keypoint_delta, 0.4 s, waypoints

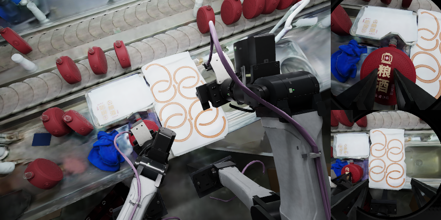R 146 439 204, -20 88 42, 91 1 42, 90. L -91 629 85, -38 75 55, 82 0 57, 33. Camera 764, 0 96 29, 100 0 0

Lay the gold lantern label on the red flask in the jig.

R500500500 L500500500499501498505501504
